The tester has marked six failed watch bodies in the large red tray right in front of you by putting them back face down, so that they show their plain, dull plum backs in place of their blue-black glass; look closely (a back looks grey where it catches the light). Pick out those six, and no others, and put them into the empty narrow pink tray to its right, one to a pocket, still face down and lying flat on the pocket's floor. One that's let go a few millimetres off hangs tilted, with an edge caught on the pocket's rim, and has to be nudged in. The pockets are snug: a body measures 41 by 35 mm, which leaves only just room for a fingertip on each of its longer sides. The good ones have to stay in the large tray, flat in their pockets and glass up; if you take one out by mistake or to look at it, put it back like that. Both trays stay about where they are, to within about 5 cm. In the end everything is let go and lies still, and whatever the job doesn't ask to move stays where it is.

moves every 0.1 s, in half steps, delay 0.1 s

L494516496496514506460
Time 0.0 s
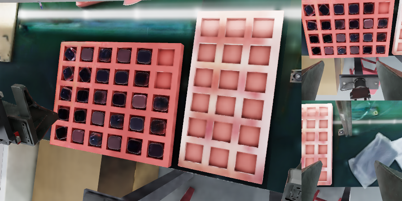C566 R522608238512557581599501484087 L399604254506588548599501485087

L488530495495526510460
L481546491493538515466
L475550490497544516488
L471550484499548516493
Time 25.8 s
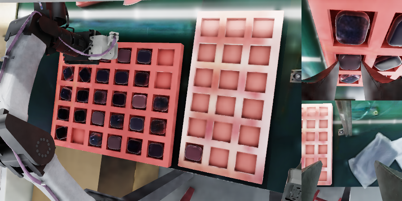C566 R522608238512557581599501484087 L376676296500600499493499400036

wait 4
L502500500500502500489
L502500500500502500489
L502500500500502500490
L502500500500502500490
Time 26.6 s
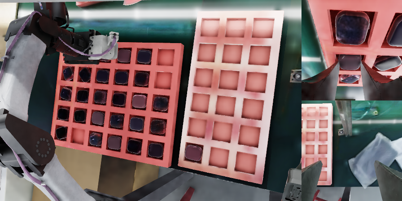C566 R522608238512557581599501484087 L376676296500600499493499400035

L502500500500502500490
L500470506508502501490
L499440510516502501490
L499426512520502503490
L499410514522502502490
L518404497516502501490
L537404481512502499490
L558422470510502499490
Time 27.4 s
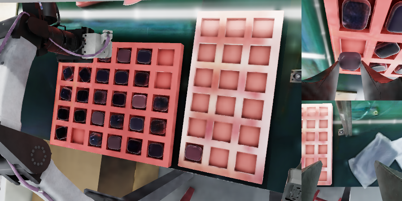C566 R522608238512557581599501484087 L376667296499600505493505400035

L578440462510502497490
L589462452
L564474465
L560478466504494498490
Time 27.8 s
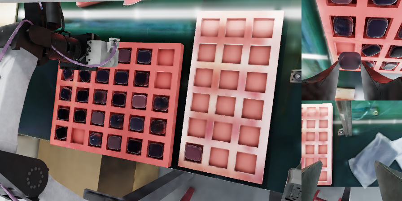C566 R522608238512557581599501484087 L387661290500600505489505401035

L565480461506494498490
L577480452506496498490
L562476465508496497490
L558476466508494497490
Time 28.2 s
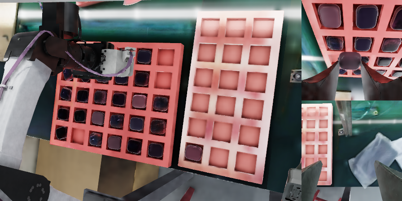C566 R522608238512557581599501484087 L397661284500600504489504401035

L563482461506494498490
L575486451504494496490
L560484464506496498490
L558484464508494495490
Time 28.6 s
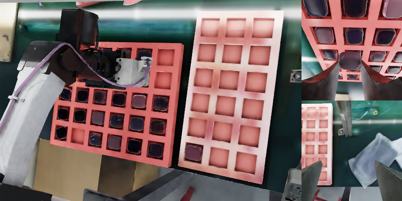C566 R522608238512557581599501484087 L406661278501600503488503401035

L563486459508494495490
L575488449506494496490
L559486462506496496490
L557488462506494496490
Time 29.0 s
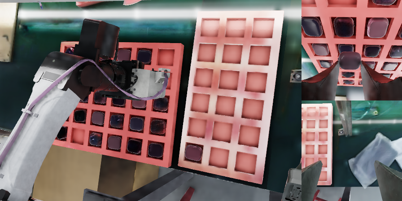C566 R522608238512557581599501484087 L416661272501600504487504401035

L563492459506494496490
L575494449504494496490
L557490460506494496490
L553492460506492496490
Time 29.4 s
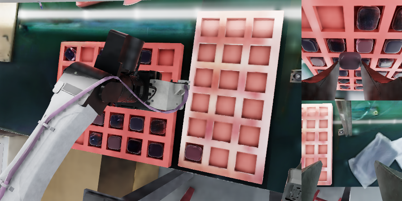C566 R522608238512557581599501484087 L426662265501600503486503401035

L561492458506492496490
L573496451504494496490
L555494460506494496490
L551494460506492496490
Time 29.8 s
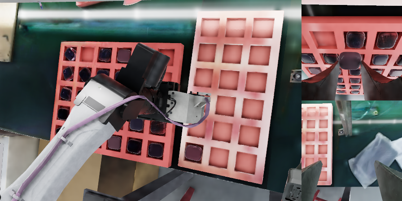C566 R522608238512557581599501484087 L436663259502600503486503401035

L557496456504492496490
L571496451504494496490
L553496462504494496490
L548502465504492496490
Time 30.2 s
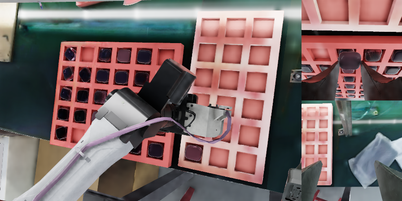C566 R522608238512557581599501484087 L446664253503600503486503401035

L546506467504492496490
L546510465502494496490
L534512467
L526516474
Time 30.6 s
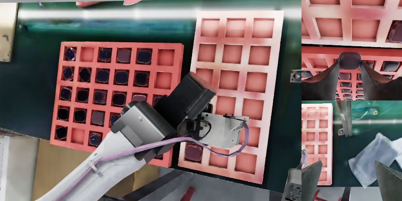C566 R522608238512557581599501484087 L453664249505600505487506401035

L522520476
L520522476498496500490
L517522479
L515520479
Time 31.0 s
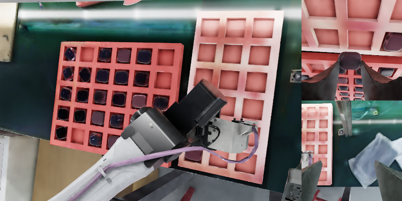C566 R522608238512557581599501484087 L457666247506600506488506401035

L513522481498500500490
L513522481
L511524481498502502490
L509520483
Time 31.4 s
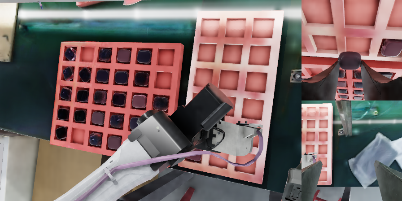C566 R522608238512557581599501484087 L459667245506600506487506401035

L505516486
L501512488
L501510490
L501510490
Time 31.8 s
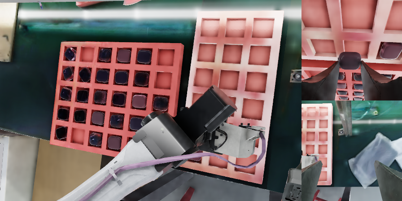C566 R522608238512557581599501484087 L459669245506600505486506401035

L501506492
L500504494
L500502498
hold
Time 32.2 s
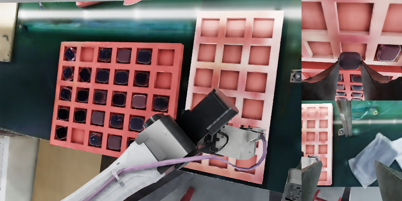C566 R522608238512557581599501484087 L459669243505600505487505401035

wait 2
L500510498498500502490
L498516498496498502490
L498518496496498502490
L496516496494498504490
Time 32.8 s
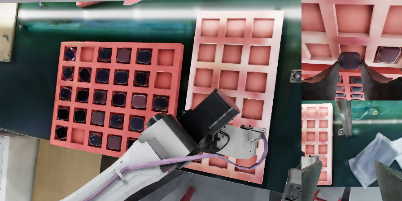C566 R522608238512557581599501484087 L459671243504600504487504401035

L496514496494500504490
L496516496494500504490
L498512496
L498506498
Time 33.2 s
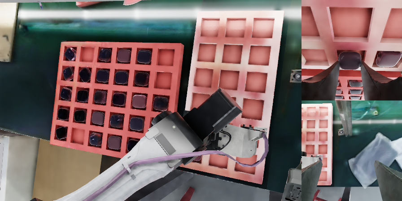C566 R522608238512557581599501484087 L459674243502600501488502401035

hold
hold
hold
L500500500498500500514
L500500500498500500507
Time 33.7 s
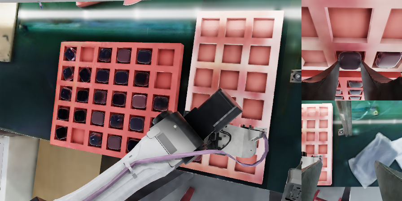C566 R522608238512557581599501484087 L458675242501600501487501401036

hold
hold
hold
hold
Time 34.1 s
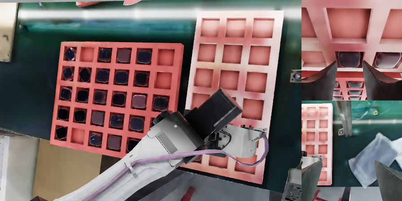C566 R522608238512557581599501484087 L458675242501600500487501401042

hold
L506474506506500494500
L513452509511500487500
L513436511511500487500
L513420511511500487500
L493408515511500489500
L471404516511500491500
L445420520512500493500
